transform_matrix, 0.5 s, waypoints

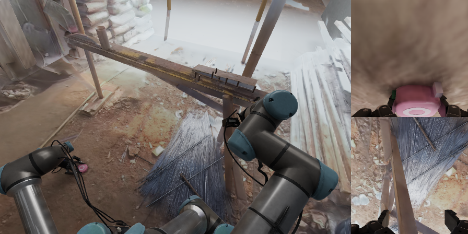R 378 -304 731, 50 0 -87, -2 100 -1, 87. L 501 661 31, 1 -71 -71, 100 2 0, 65. Camera -88 -45 1284, 67 0 -74, 2 -100 2
right matrix: -0.866 -0.019 0.499 0.378 -0.021 1.000 0.002 -0.304 -0.499 -0.008 -0.867 0.731; gripper: 0.087
left matrix: -0.015 1.000 0.011 0.501 0.706 0.019 -0.708 0.661 -0.708 -0.003 -0.706 0.031; gripper: 0.065

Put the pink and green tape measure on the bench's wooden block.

left matrix: -0.015 1.000 0.014 0.502 0.711 0.020 -0.703 0.661 -0.703 0.000 -0.711 0.051; gripper: 0.024
